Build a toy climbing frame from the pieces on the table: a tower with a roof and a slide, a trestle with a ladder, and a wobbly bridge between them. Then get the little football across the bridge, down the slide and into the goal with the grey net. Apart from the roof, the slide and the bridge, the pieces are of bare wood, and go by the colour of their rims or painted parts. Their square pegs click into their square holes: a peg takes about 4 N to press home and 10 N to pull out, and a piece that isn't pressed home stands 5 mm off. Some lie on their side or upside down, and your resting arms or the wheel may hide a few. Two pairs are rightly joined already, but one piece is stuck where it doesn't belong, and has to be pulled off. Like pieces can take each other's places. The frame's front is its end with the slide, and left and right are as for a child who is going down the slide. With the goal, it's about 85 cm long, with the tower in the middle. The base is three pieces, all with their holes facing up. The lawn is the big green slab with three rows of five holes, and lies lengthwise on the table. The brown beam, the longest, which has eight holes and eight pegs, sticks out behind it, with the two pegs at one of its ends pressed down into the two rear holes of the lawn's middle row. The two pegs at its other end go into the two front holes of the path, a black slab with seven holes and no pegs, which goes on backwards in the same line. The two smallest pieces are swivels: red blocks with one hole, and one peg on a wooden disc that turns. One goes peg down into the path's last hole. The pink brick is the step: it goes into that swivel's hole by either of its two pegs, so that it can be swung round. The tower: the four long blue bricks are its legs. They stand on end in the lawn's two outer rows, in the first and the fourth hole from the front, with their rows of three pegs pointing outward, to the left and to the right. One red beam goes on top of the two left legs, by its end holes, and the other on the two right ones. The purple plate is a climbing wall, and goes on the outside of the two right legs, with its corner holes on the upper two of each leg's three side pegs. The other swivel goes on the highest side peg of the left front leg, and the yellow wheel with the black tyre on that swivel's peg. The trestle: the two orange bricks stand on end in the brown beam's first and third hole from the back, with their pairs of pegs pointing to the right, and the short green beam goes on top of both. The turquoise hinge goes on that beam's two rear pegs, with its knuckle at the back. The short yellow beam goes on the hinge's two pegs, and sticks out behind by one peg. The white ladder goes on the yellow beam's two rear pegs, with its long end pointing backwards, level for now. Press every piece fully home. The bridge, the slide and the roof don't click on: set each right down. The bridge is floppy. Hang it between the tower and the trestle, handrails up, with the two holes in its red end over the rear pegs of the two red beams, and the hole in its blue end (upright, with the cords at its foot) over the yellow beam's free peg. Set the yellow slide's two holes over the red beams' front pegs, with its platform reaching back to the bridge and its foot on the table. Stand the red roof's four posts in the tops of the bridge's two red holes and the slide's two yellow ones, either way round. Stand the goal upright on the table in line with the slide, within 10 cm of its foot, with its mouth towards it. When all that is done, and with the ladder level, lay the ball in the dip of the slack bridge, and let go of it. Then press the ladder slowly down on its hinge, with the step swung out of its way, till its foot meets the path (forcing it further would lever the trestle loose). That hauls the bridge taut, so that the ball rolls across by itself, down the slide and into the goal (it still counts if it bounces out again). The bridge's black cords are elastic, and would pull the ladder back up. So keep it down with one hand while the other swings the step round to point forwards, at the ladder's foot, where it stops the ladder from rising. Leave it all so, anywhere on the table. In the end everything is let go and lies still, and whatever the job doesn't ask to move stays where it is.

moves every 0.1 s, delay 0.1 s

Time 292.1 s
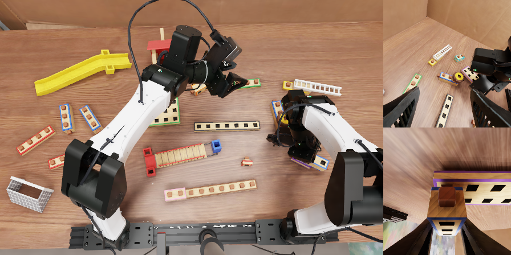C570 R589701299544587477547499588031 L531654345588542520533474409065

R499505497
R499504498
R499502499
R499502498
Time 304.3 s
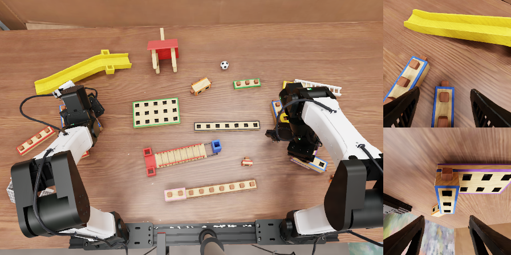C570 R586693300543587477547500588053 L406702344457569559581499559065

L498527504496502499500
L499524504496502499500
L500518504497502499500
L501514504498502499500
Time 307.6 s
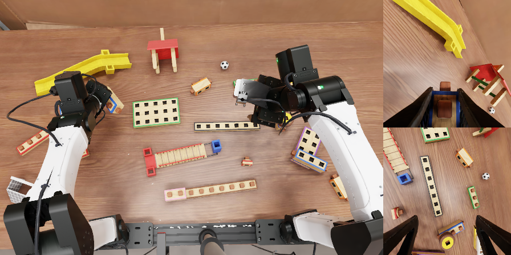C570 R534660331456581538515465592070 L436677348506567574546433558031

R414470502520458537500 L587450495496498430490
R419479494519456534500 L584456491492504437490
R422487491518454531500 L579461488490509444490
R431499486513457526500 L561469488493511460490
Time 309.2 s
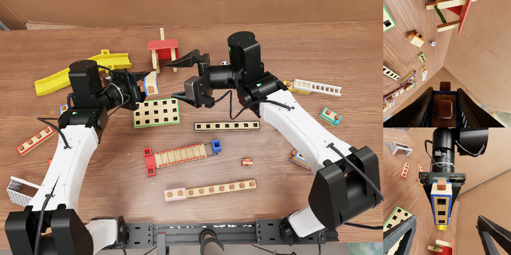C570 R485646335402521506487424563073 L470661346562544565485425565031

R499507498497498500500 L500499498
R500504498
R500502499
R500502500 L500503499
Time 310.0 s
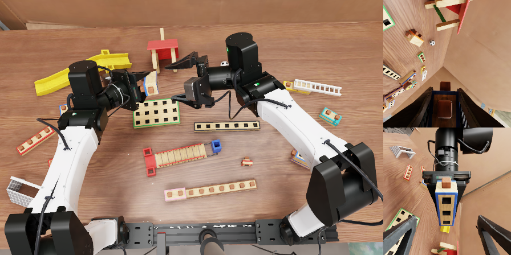C570 R485647335402521503486425565073 L470660345562544565485425564031

R500502500
hold
R500502500
R500502500
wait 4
R498501501
R495502502
R489504502500499501500
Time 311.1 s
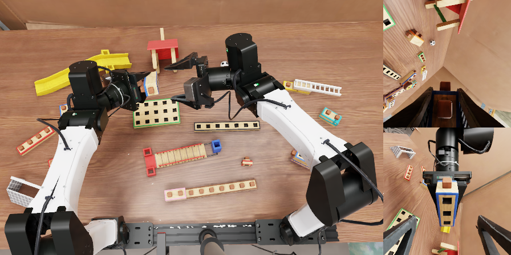C570 R484648334402521503486425565073 L470660345562544565485425564031

R485504503
R481504503
R480502504
R481498505
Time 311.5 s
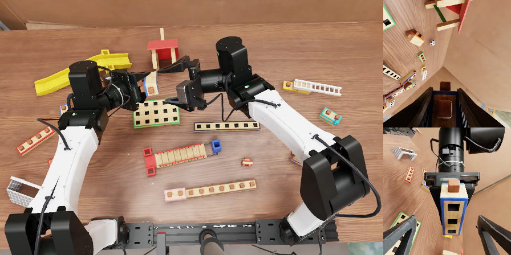C570 R479652334402520500485426565073 L470660345562544565485425564031

R483493507
R487489508502502501500
R490486509503502502500
R494486508504502502500
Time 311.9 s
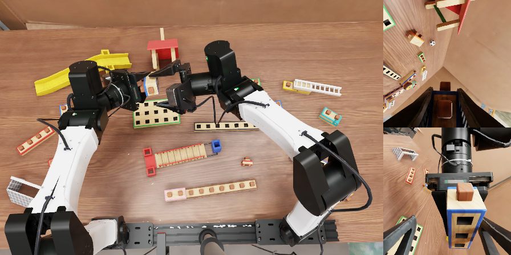C570 R474654333402521499484427567073 L470660345562544565485425564031

R497486507504502502500
R498486507504502501500
R498487507503502501500
R498486506503501501500
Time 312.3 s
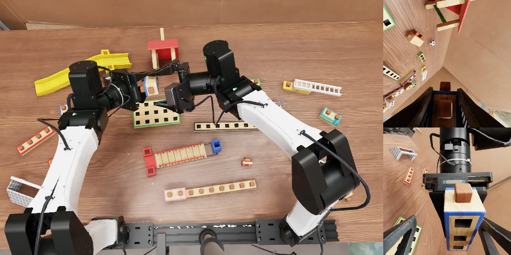C570 R473654334402521500485427566073 L470660345562544565485425564031

R499490504
R500495503501501501460
R500499502501501500460
R500499501500501500460
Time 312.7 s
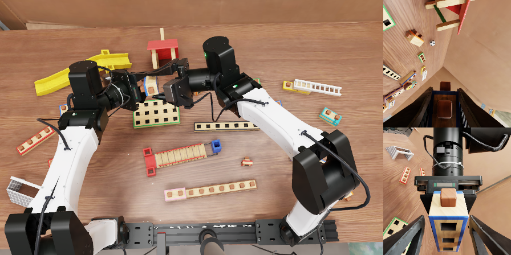C570 R473651335402520501486425565035 L470660345562544565485425564031

R500499501500500500465
R500500500500500500469
R500499500500500500469
R500500500500500500469
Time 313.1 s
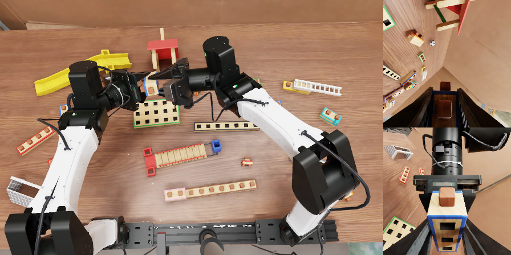C570 R473651335402520502486425565031 L470660345562544565485425564032

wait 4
L500500500500500500523
L500500500500500500523
L499500500500500500519
hold
hold
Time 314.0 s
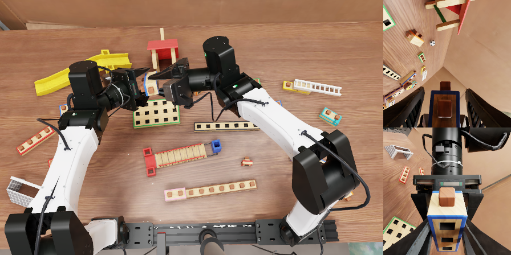C570 R473651336402520502486425565031 L470660345562544565485425564053

hold
L497498499
L495496499500499500500
L491493494
L488490489
L483484485
L481480483504501501500
L485482485504502501500
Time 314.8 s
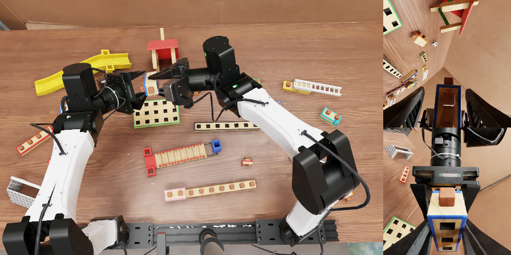C570 R473651336402520502486425565031 L467659342561546565484427566053

L488484488504502501500
R511501504499505498490 L493487492504502500500
R522502508497510496490 L496487496504502500500
R545504512494520490490 L498489497504501500500
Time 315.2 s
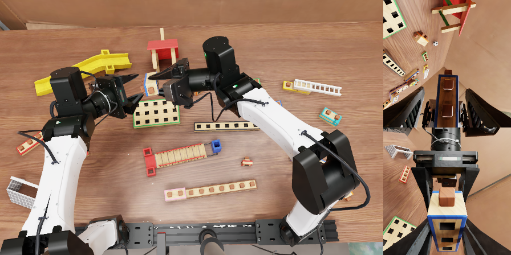C570 R473652336402521503486426566031 L464657339561545565485426566053

R566504513493528486490 L497491498503501500500
R581501515495534483490 L497491498
R585503515495535481490 L497492499
R588512512494535479490 L498493499
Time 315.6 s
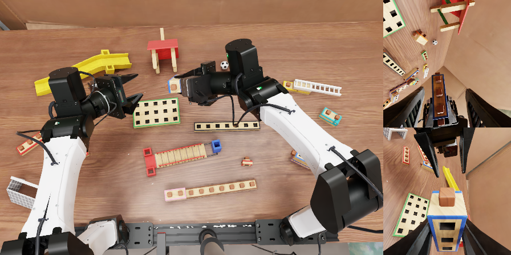C570 R496655339414542527495439579031 L464656338562544565485425565053

R589519510493534477490 L499494499
R590522506492533476490 L499497499
R590521503492531476490
R590522499492529476490
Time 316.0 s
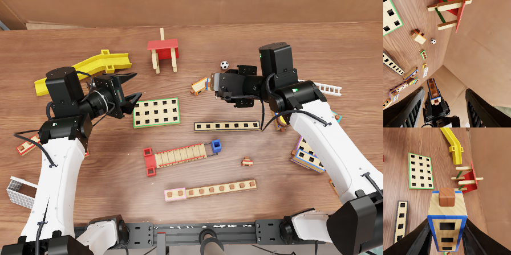C570 R524663340440567544510452587031 L463655338562543566485424564053

R590521495491527475490
R590521491490525475490
R589519489490523474490
R588517488489521474490
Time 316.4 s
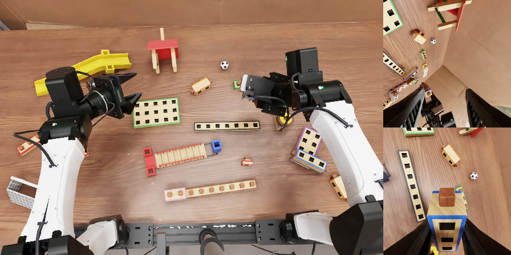C570 R548672337469585543523463590031 L463655338562543566485424564053

R587517486488520474490
R586521484486519475490
R585527479483518475490
R580529477482515476490
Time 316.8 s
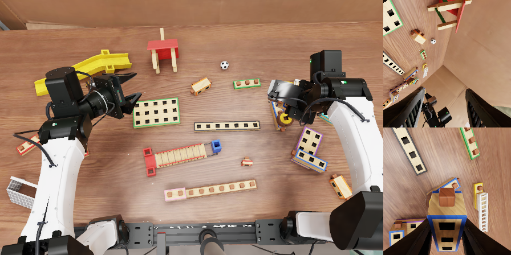C570 R574679331499595530536472589031 L463655338562543566485424564053

R575529476481513478490
R561527478483510482490
R548526480485507486490
R530522485487503491490
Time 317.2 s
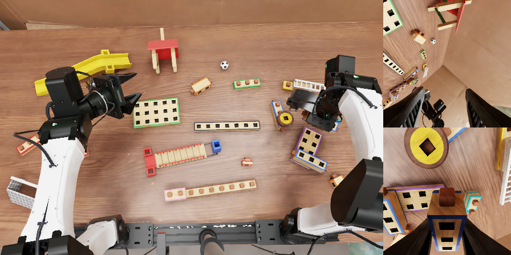C570 R597690325522597508546483587031 L463655338562543566485424564053

R518522488489501494490
R510518490491500497490
R507513492493499498490
R506508493496499498490
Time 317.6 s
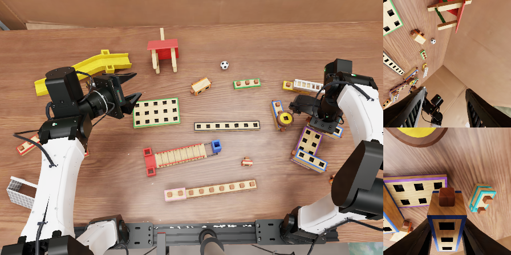C570 R599695323524597499547489588031 L463655338562543566485424564053

R506504493497499498490
R506502494498499498490
R506502494
R505502494
R506502494
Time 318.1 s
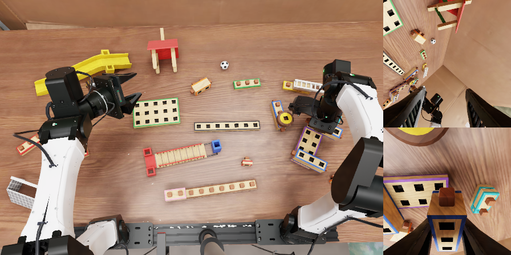C570 R600696323525597498547490588031 L463655338562543566485424564053

R504502494
R503503495
R501502496
R500501497
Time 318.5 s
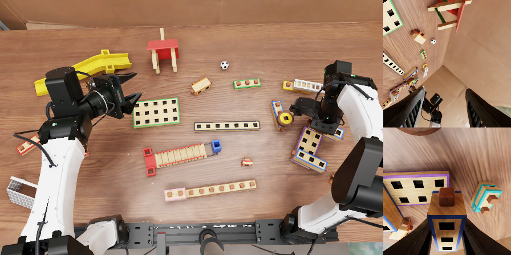C570 R601697322526596497546491588031 L463655338562543566485424564053

hold
hold
hold
hold
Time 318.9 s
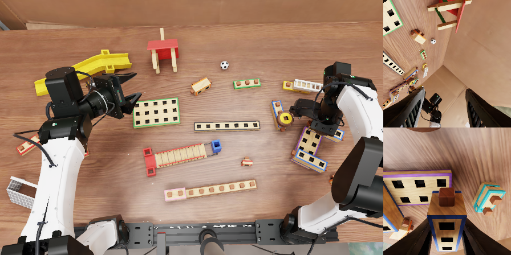C570 R601697321526596496546491588031 L463655338562543566485424564053

hold
hold
hold
R500498501
R500498501
R500498501
R500498501
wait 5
R499501501499500501490
R498503501
R496506500498500501490
R494510500496500502490
R494513499495500503490
R495517498494501503490
R494517499494501503490
R494516499494501503490
R495513500496501503490
R495510501496501502490
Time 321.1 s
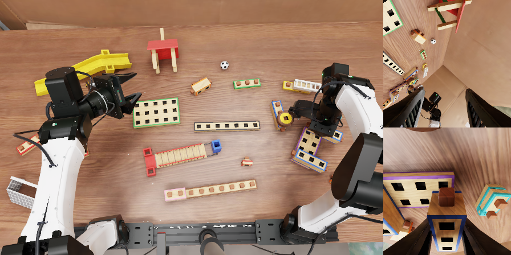C570 R601699321525596493547494588031 L463655338562543566485424564053

R495509501497500502490
R495509501497500502490
R495509501497500502490
R496507501
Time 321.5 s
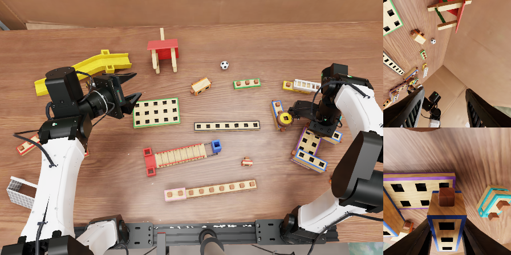C570 R601700320525596492547495588031 L463655338562543566485424564053

R496503502
R497500503
R498499503
hold
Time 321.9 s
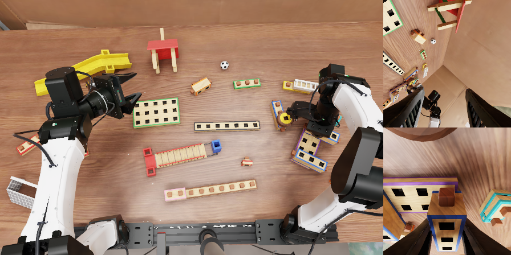C570 R600702321524597490547497588031 L463655338562543566485424564053

hold
hold
R501500500
R501499499
hold
R501499499
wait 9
R501500499
R500501499499500500490
R500503499
R500505499498500501490
R500507498
R499509498497500501490
R499509498496500501490
R499510498496500501490
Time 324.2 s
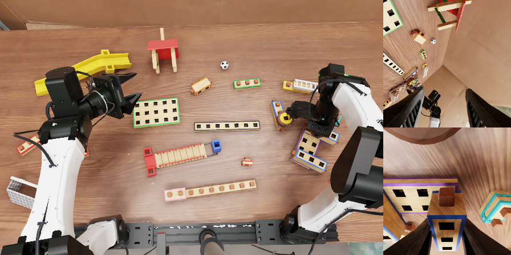C570 R600702320523597489547499588031 L463655338562543566485424564053

R499507499
R500505500
R500505500
R500505500
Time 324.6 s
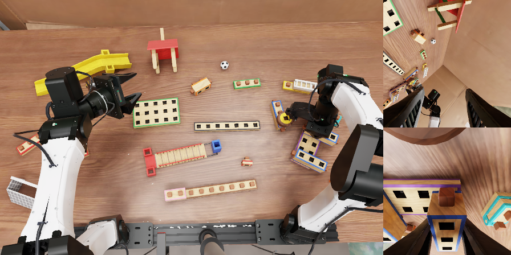C570 R600703320523597488547500588031 L463655338562543566485424564053

R500505499
R499504499
R499501499
hold
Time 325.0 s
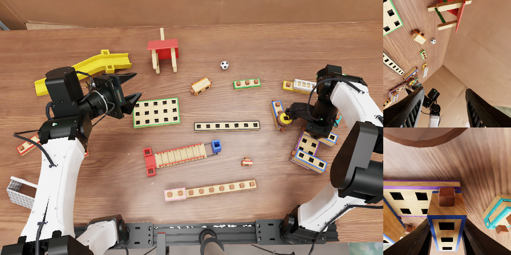C570 R600704320523596486547501588031 L463655338562543566485424564053

hold
R499504500
R498507500500500502490
R496511496498501504490
R492514492497501505490
R488519490496501507490
R485524486495501509490
R482528483494501510490
R479531479492501512490
R478531477491502513490
R477533473490502514490
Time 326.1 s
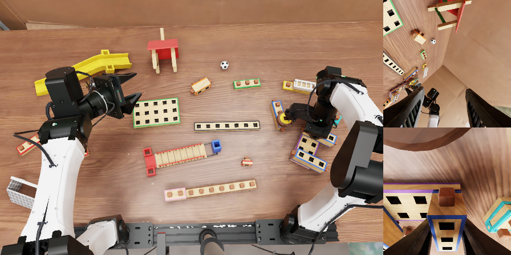C570 R599706320522597487547501588031 L463655338562543566485424564053

R477532475491502513490
R476532476491502513490
R476532476491502513490
R477532476491502514490
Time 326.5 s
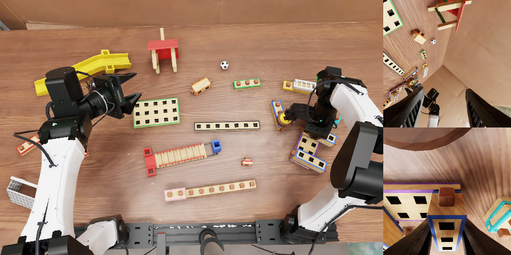C570 R599706320522597488547500588031 L463655338562543566485424564053

R484522482493501510490
R490512489496500506490
R494505494498500503490
R499499498500500500490
R500497499
R501495500501500499490
R501495500
R501495500
R501495500
R501495500
R501496500
R501496500
R501496500
R501496500
R501496501
R500497501
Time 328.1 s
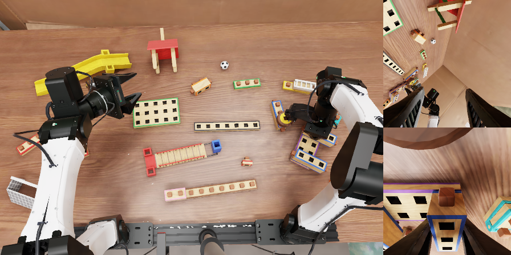C570 R599705320523597488547500588031 L463655338562543566485424564053

R500498501
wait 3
R500501501
R499501501
R499502501
R500503501
R500503501
R500503501
R500503501
R500503501
R500503500
R500503500
R500503499499499500523
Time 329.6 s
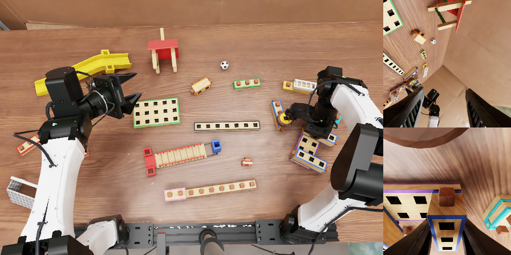C570 R599705320523597489548499588031 L463655338562543566485424564053

R500503499499499500523
R500503499499499500519
R500503499
R500503499
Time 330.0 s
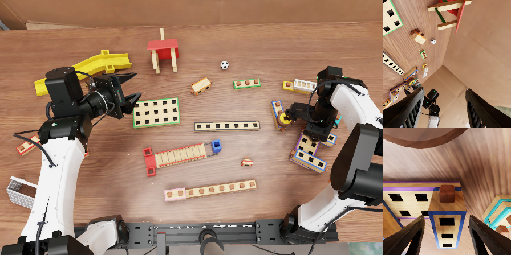C570 R600705320523597489548499588053 L463655338562543566485424564053

R500503499
R500500499500499500500
R500497500501499500500
R499489500
R498480500
R487468500501504501500
R478456504502509502500
R460457503504521503506
R446463500504532505506
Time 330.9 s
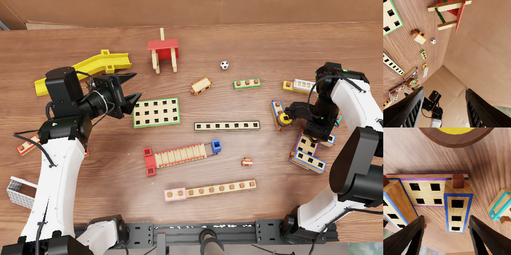C570 R595697317521596482550505586054 L463655338562543566485424564053

R435475494502543504506
R431483492501551503500
R429491488498555499505
R428496486495557497500
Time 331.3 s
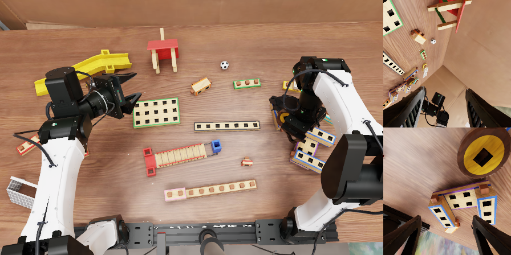C570 R577689313513595473577508564062 L463655338562543566485424564053

R429503483491556494500
R430509481488555492500
R439515481487546492500
R447518482487537493500
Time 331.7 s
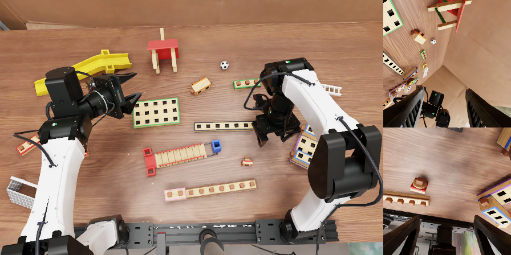C570 R555691307505592461598504521064 L463655338562543566485424564053

R464521484489526495500
R475524486492517497500
R487520487494511499500
R492515489495507500500
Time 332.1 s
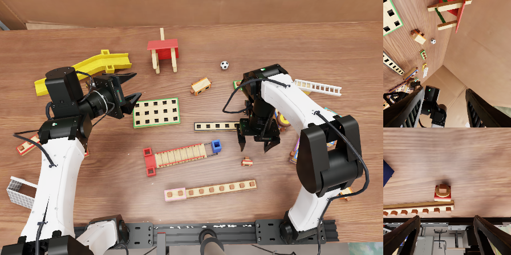C570 R545697304500589455600499498064 L463655338562543566485424564053

R494510491495504500500
R495506493496503500500
R495505494496502500500
R495504495496502501500
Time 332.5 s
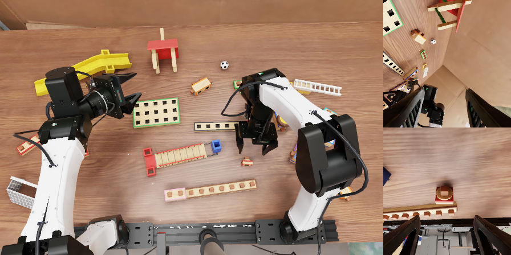C570 R544699302499589454600498495064 L463655338562543566485424564053

R495504495496502501500
R495504495496501501500
R496503496497501500500
R498502497
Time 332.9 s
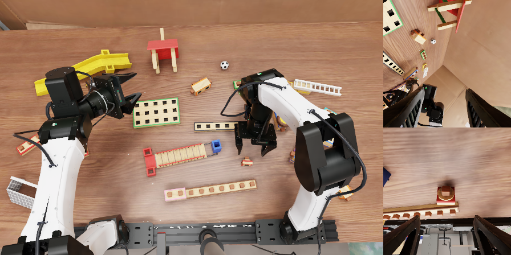C570 R544700302498588452600499494064 L463655338562543566485424564053

R499501498
hold
hold
hold
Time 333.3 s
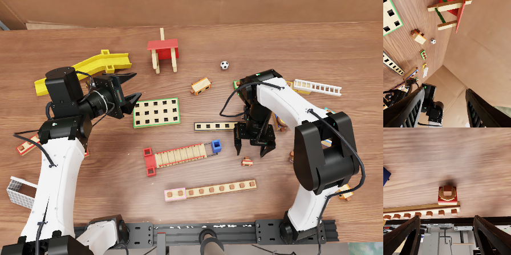C570 R543700301498587451600499493064 L463655338562543566485424564053

hold
R501502498
R501505498
R500510496
R499515496501501501500
R500518494
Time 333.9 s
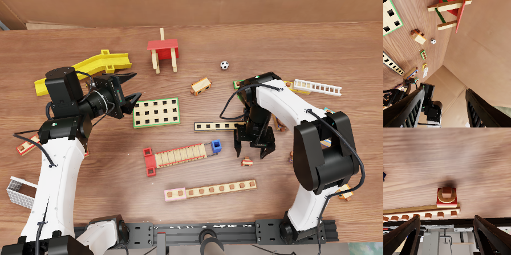C570 R543703300498587451600498493064 L463655338562543566485424564053

R500519494
R499516495
R499514496
R499509498
